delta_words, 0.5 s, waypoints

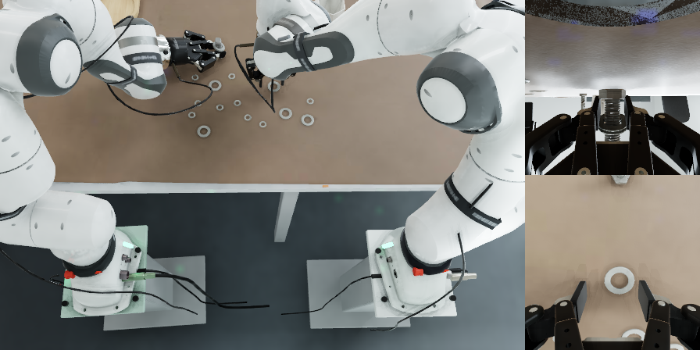R 40 960 665, -1 100 -1, 99 1 11, 58. L -109 965 776, 82 42 38, -42 -1 91, 31. Camera 985, 1 93 37, 100 -2 0

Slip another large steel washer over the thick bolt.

R right 7 down 19 away 1 cw 2 tipright 1 open 1 L right 1 down 7 near 2 tipnear 1 close 31
